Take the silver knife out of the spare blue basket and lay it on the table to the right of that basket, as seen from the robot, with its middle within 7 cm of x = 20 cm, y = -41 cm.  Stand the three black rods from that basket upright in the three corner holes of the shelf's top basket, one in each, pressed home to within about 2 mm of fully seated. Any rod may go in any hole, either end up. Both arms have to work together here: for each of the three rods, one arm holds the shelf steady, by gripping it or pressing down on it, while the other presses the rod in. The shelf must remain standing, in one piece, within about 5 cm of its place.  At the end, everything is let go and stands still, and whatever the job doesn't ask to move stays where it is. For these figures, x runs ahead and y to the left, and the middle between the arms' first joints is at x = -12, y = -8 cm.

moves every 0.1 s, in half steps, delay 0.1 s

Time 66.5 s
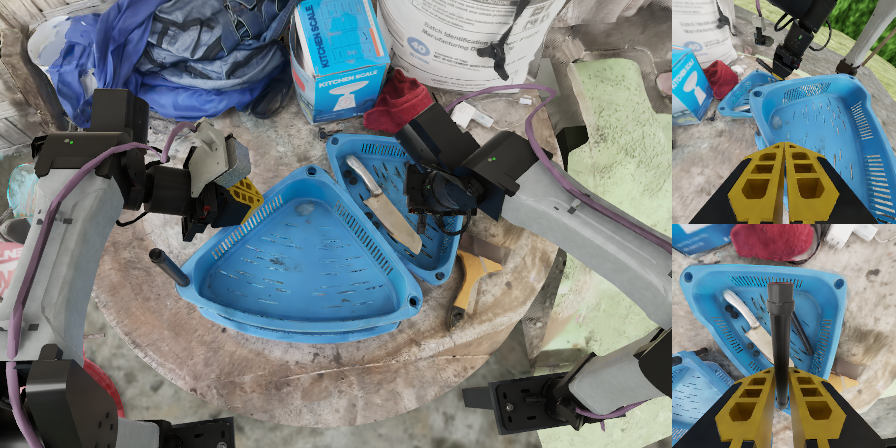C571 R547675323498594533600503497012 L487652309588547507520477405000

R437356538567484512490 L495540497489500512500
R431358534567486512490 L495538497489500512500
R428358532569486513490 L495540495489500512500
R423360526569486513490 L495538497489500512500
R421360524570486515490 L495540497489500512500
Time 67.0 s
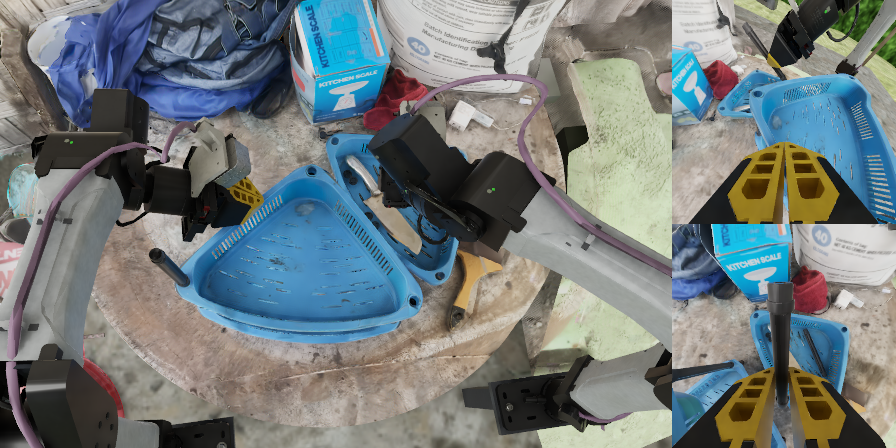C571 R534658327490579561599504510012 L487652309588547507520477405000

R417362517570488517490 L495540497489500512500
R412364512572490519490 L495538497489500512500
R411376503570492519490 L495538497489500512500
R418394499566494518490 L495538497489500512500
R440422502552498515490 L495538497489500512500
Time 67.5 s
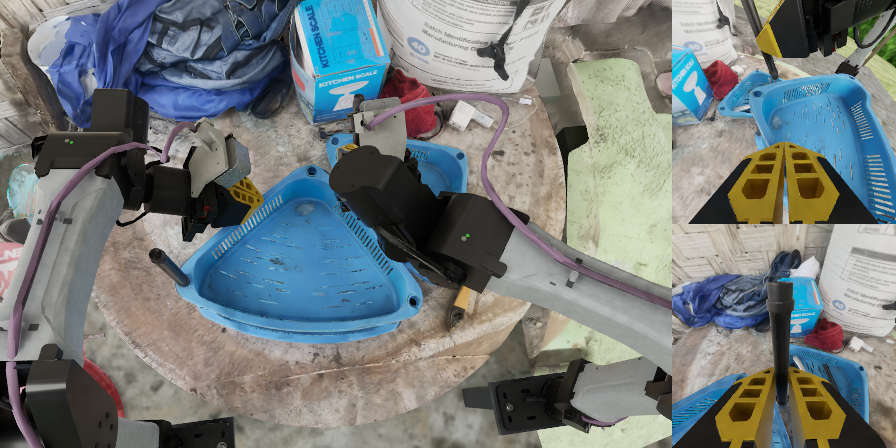C571 R516643326478551583597503523012 L487652309588547507520477405000

R451440500547500512490 L495540495489500512500
R457448501543502511490 L495538497489500512500
R458452495541502511490 L495540497489500512500
R464454494534502511490 L495538497489500512500
R472458496532502513490 L495538497489500512500
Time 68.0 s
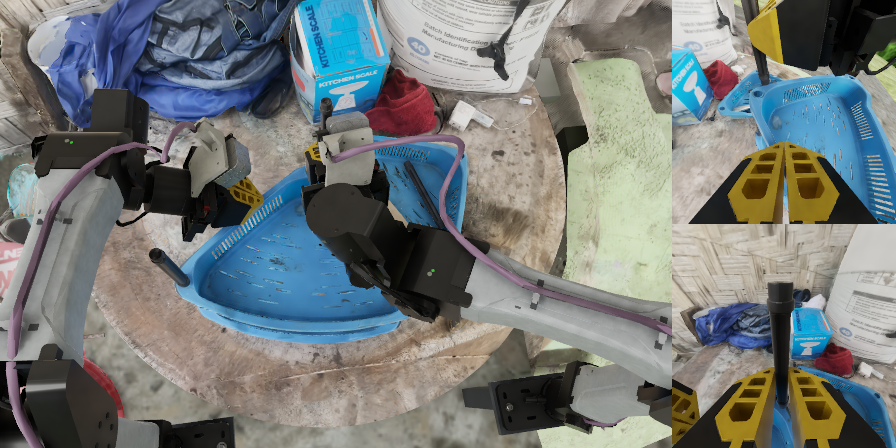C571 R507638325475530592596499526012 L487652309588547507520477405000

R480462498530502513490 L495538497489500512500
R484466497528502512490 L495540497489500512500
R486474497522500511490 L495540497489500512500
R490476498518500512490 L495538497489500512500
R494480499516500512490 L495538497489500512500
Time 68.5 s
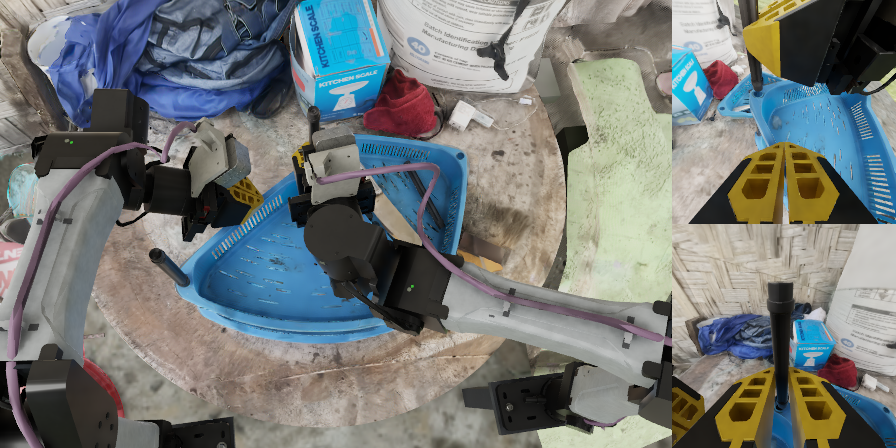C571 R503638324475518595597497526012 L487652309588547507520477405000

R497482497512500511490 L495538495489500512500
R495482497510500510490 L495538497489500512500
R497480497509500508490 L495538497489500512500
R497482497507498506490 L495540497489500512500
R497484497505498505490 L495538497489500512500
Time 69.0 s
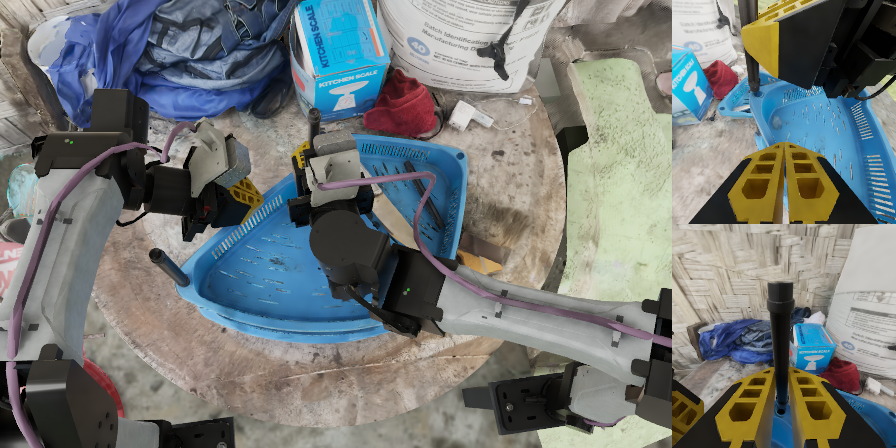C571 R503638325475514596597498525012 L487652309588547507520477405000

R497484497505498505490 L495538497489500512500
R497484497503498505490 L495538497489500512500
R497488495 L495538497489500512500
R499492496 L495540497489500512500
R498494498 L495540497489500512500
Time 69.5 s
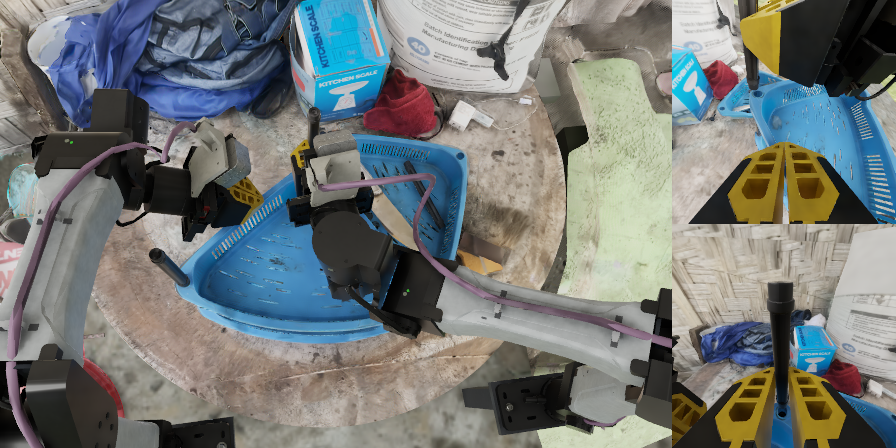C571 R503637324475512596597499526012 L487652309588547507520477405000

R500494498 L495538497489500512500
R502496500 L495540497489500512500
R502496500 L495540497489500512500
R502496500 L495538497489500512500
R500496500 L495538497489500512500
R500496500 L495538497489500512500
L495538497489500512500
R502496500 L495540497489500512500
R500496500 L495540497489500512500
R500496500 L495538497489500512500
R502496500 L495540497489500512500
R502496500 L495540497489500512500
R502496500 L495538495489500512500
R502496500 L495538497489500512500
R502496500 L495540497489500512500
R502496500 L495540497489500512500
R503500497 L495538497489500512500
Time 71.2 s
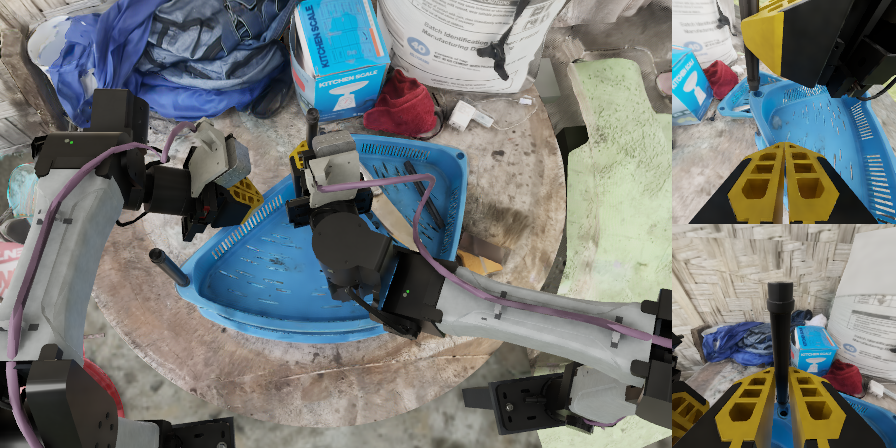C571 R503637324474512596596499526012 L487652309588547507520477405000

R504504493500500502490 L495538497489500512500
R503510495 L495538497489500512500
R501516494 L495538497489500512500
R499522496 L495540497489500512500
R499524496 L495540497489500512500
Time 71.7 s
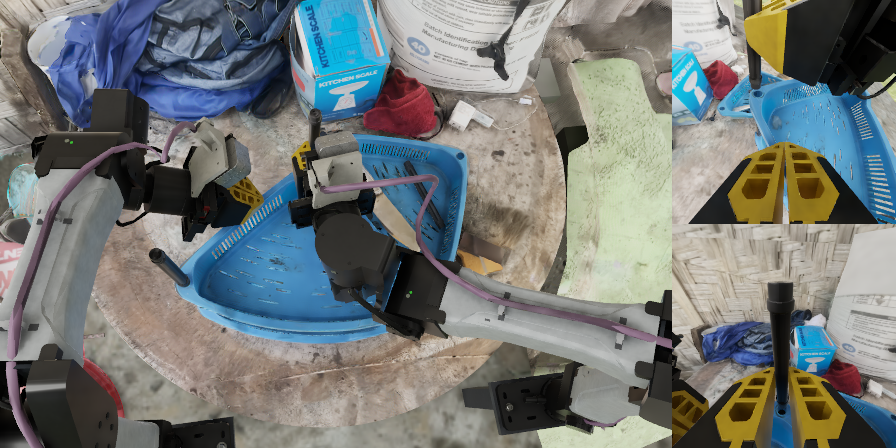C571 R503637324474512596596499526012 L487652309588547507520477405000

R497524495 L495538497489500512500
R497524497 L495538497489500512500
R495526497500500502490 L495538497489500512500
R495530497498500500490 L495538497489500512500
R495536497497500495490 L495538497489500512500
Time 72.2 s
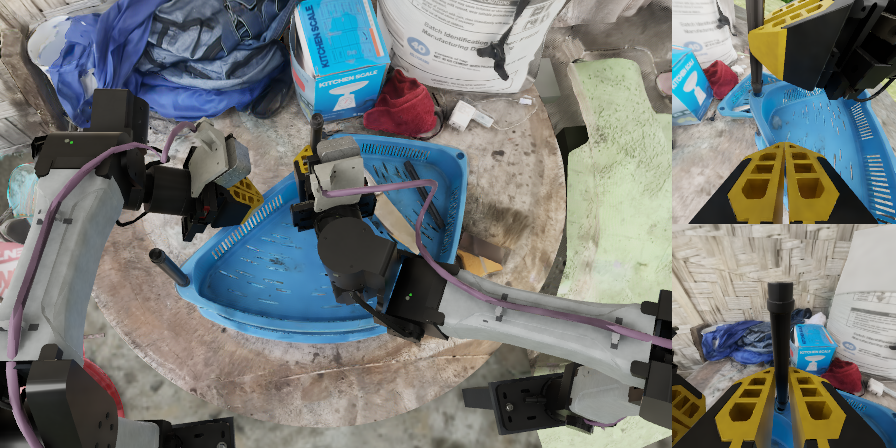C571 R504638324474511596596500526012 L487652309588547507520477405000

R495542497495500493490 L495540497489500512500
R497542497496500491490 L495538497489500512500
R496540499495500493490 L495538497489500512500
R496540499495502493490 L495538497489500512500
R498538500496502491490 L495538497489500512500
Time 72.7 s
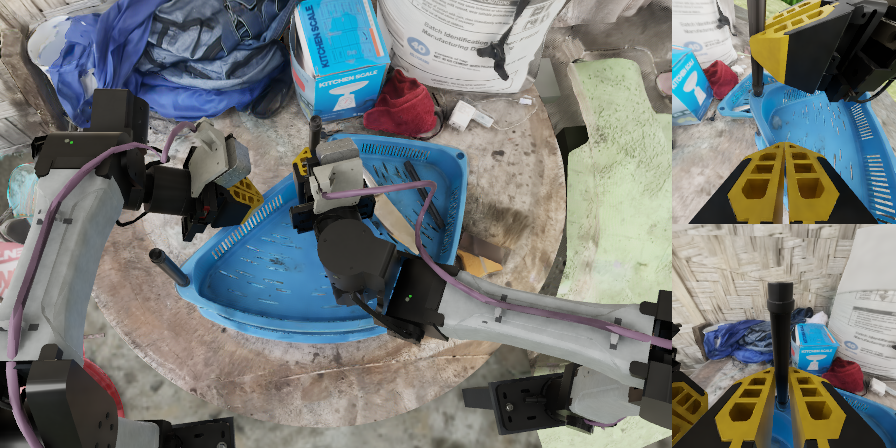C571 R503639323473512595596500528012 L487652309588547507520477405000

R498536500496502491490 L495538497489500512500
R498536500496502491490 L495538495489500512500
R498536500495502493490 L495540497489500512500
R498532500497502493490 L495540495489500512500
R500526500497502493490 L495538497489500512500
R500522500497500493490 L495538497489500512500
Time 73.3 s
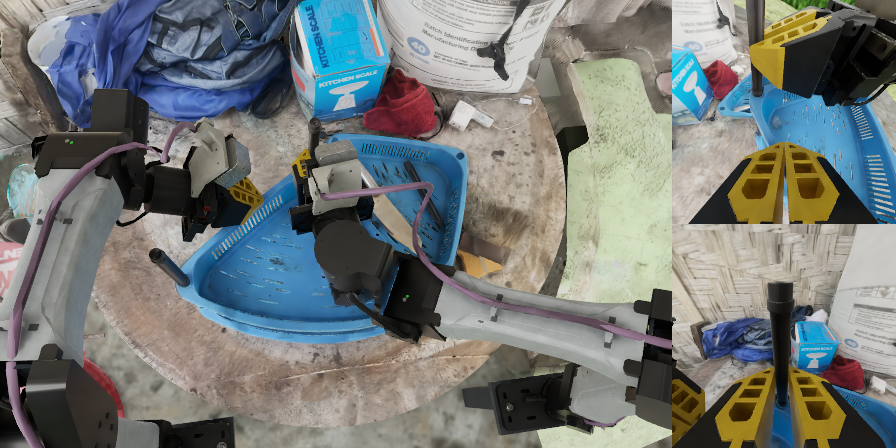C571 R503641323473513596596500527012 L487653309588547507520477405000

R500522500497500493490 L495538497489500512500
R500522500497500493490 L495538497489500512500
R500520500497500493490 L495538497489500512500
R498520500498500491490 L495536497490500510500
R498520500498500491490 L495536495490500510500
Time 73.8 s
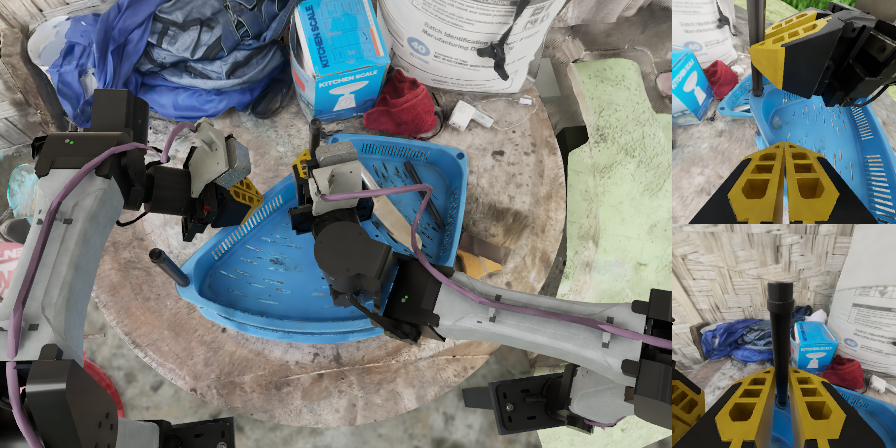C571 R503641323474512596597501526012 L487653309588547507520477405000

R498520500498498491490 L495536495490500510500
R498520500498498491490 L495536495490500510500
R498520500496498491490 L495536497490500510500
R500542498493496484490 L495536495490500510500
R502564498491496476490 L495536495490500510500
R505592495485496466490 L495536495490500510500
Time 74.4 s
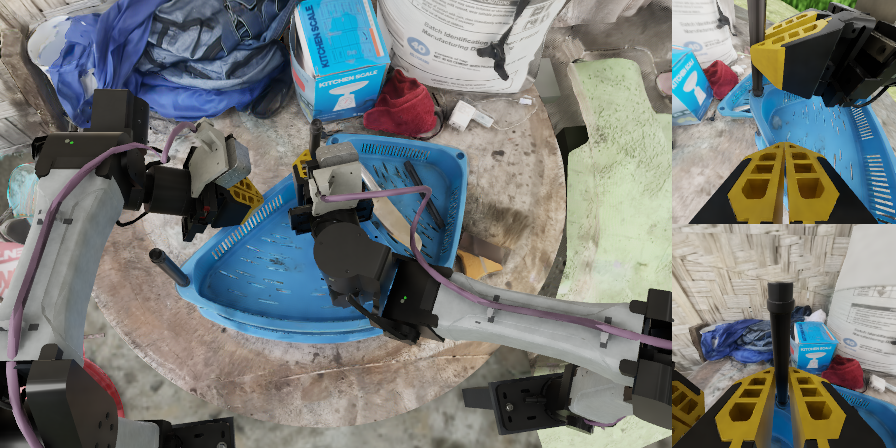C571 R503641323475511596597501525012 L487653309588547507520477405000

R508620493481494453490 L495536497490500510500
R508622493480494451490 L495536495490500510500
R510616494481494453490 L495536495489500512500
R510616494481494453490 L495536497489500512500
R510616494481494453490 L495536497489500512500
R510616494481494453490 L495536497490500510500
R507582495487496466490 L495536495490500510500
R502550498492496478490 L495536495489500512500
R502518500496498491490 L495536497489500512500
R500488500502498502490 L495536495489500512500
R500488500 L495536495490500510500
R500492500 L495536495489500512500
R500492500 L495536497489500512500
R500492500 L495536495489500512500
R500492500 L495536495489500512500
R500492500 L495536497489500512500
R500494500 L495536497489500512500
R500494500 L495536497489500512500
R500494500 L495536495489500512500
R500494500 L495536495489500512500
R500494500 L495536497489500512500
R500494500 L495536497489500512500
R500494500 L495536497489500512500
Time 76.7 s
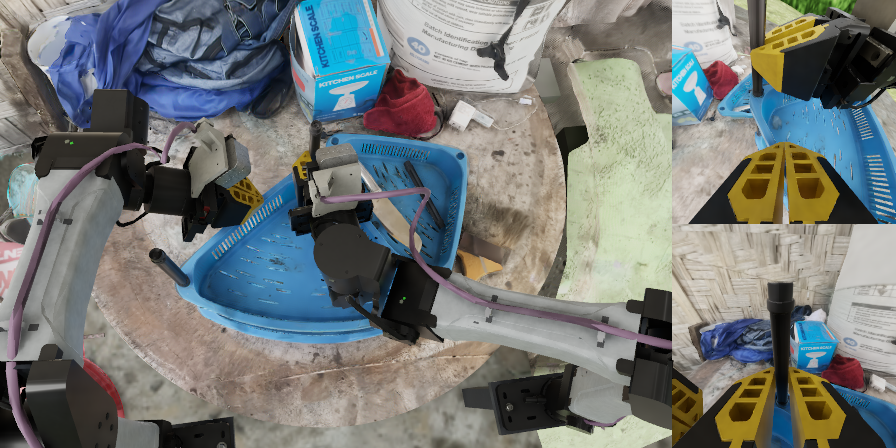C571 R503642323475512596597501526012 L487653309588547507520477405000

R500494500 L495536495489500512500
R500494500 L495536497489500512500
R500494500 L495536495489500512500
R500494500 L495536495489500512500
R502494500 L495536495489500512500
R502494500 L495536497489500512500
R502494500 L495536495489500512500
R502494500 L495536497489500512500
R502496500 L495536497489500512500
R500496500 L495536495489500512500
R500496500 L495536497489500512500
R500496500 L495536497489500512500
R500494500500500502524 L495536495489500512500
R500492500500500502524 L495536495489500512500
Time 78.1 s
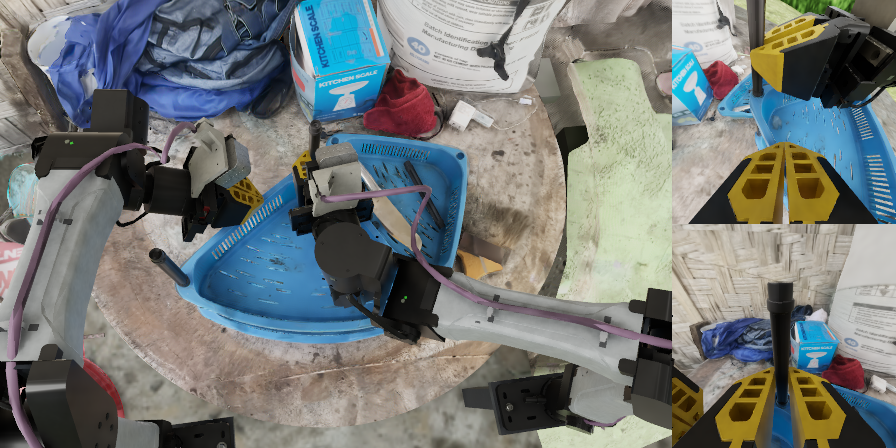C571 R503642323474512596596500526014 L487653309588547507520477405000

R500488498502500502518 L495536497489500512500
R501476494503502507500 L495536497489500512500
R503470488500502508500 L495536497489500512500
R504466480498500508500 L495536497489500512500
R509466477491496504500 L495536497489500512500
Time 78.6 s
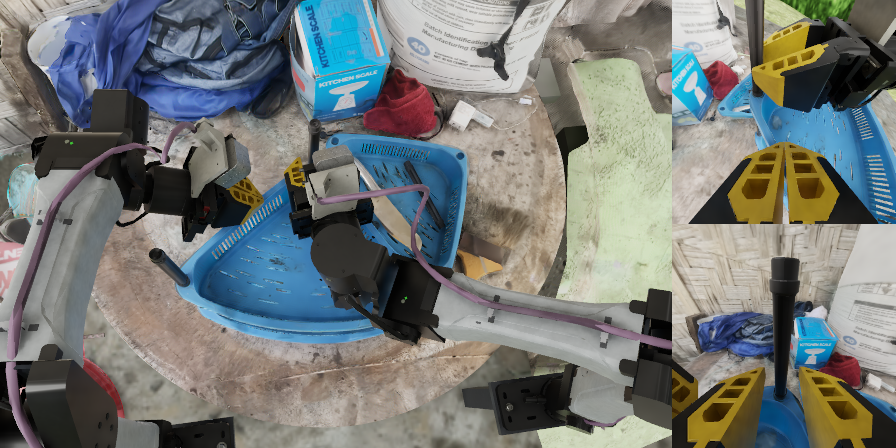C571 R504644322474516595596495527034 L487653309588547507520477405000

R514466481484490501500 L495536497489500512500
R527478489475488495500 L495536497489500512500
R535488497467486491500 L495536497489500512500
R551502509459488489500 L495536497489500512500
R562516517454490486500 L495536495489500512500
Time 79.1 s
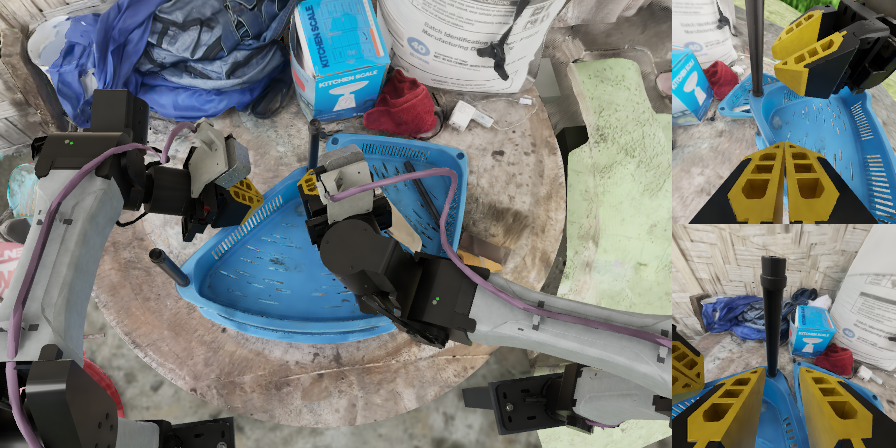C571 R509644319470532590593491535034 L487653309588547507520477405000

R565526520452492486493 L495536497489500512500
R563530520452494488493 L495536497489500512500
R543520511465496492500 L495536495489500512500
R540518513466496495500 L495536497489500512500
R545516520466498497500 L495536497489500512500
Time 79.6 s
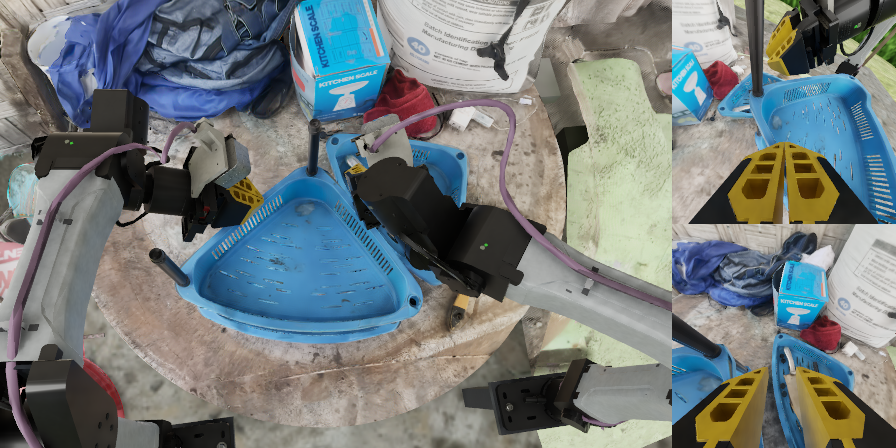C571 R524652324476561576591488539028 L487653309588547507520477405000

R536508522471498500500 L495536497489500512500
R541514529472500496500 L495536495489500512500
R539526529469498493500 L495538495489500512500
R531530527471496492500 L495536497489500512500
R534542530469498491500 L495536495489500512500
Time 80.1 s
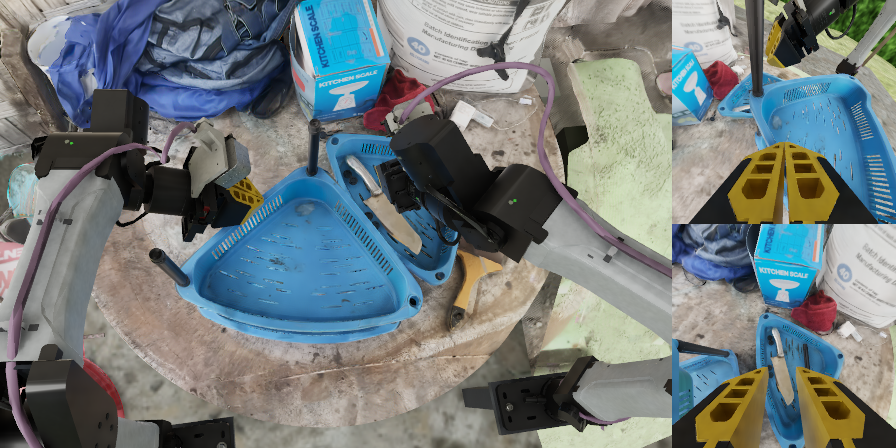C571 R535658328481577561592492539028 L487653309588547507520477405000

R537550528468496489500 L495536497489500512500
R531542527471496492500 L495538497489500512500
R533546529469496491500 L495536495489500512500
R533550528465496490500 L495536497489500512500
R523542525471496492500 L495536497489500512500
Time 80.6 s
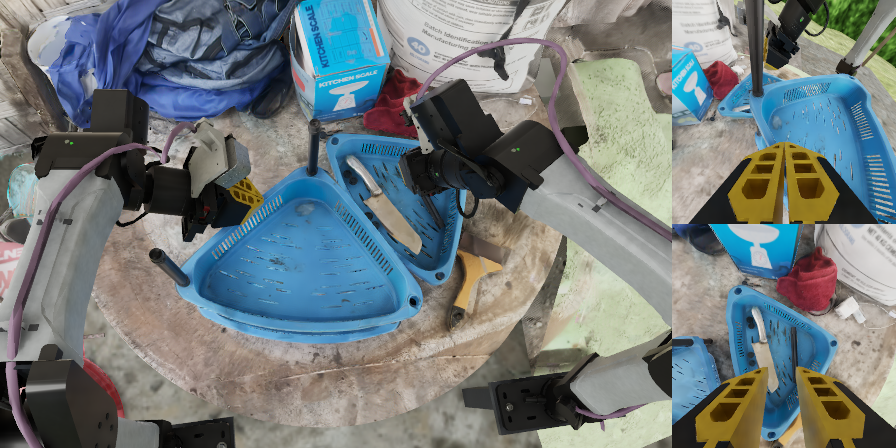C571 R546668333488590542592494539028 L487653309588547507520477405000

R524552520467494491500 L495536497489500512500
R522554513467494493500 L495536497489500512500
R517546514471494494500 L495536495489500512500
R512546511475496495500 L495536495489500512500
R505540507478494497500 L495538495489500512500
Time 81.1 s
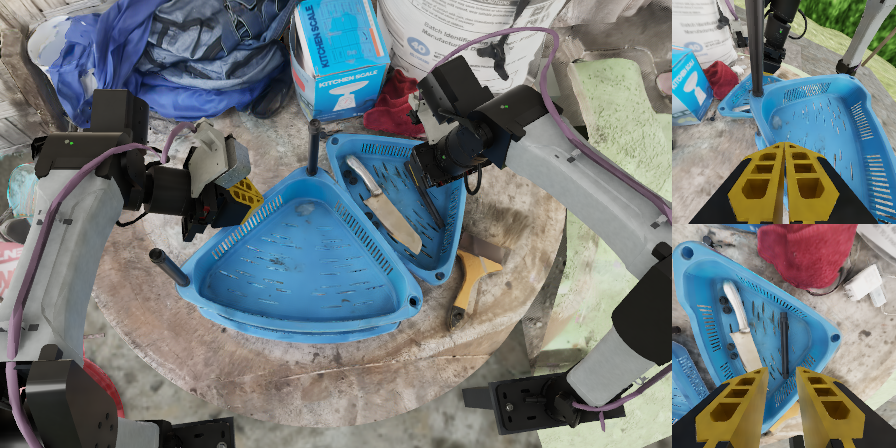C571 R553679335495598521592496540028 L487653309588547507520477405000

R498536508480494498500 L495536497489500512500
R498530510484496499500 L495536497489500512500
R497520512490498500500 L495536495489500512500
R497518512494498501500 L495536495489500512500
R496516511 L495536497489500512500
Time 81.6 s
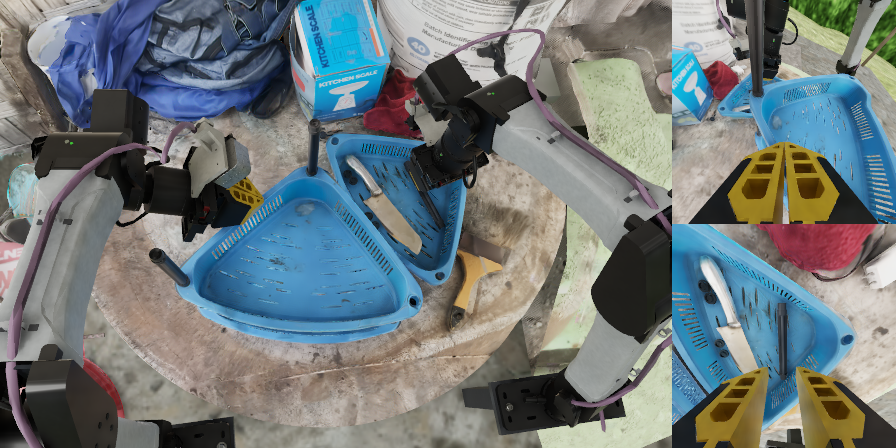C571 R554685335497600509591499541028 L487653309588547507520477405000

R493520515 L495536497489500512500
R493524515498498500500 L495538497489500512500
R495528515 L495536497489500512500
R495526513 L495536497489500512500
R495520515 L495536495489500512500
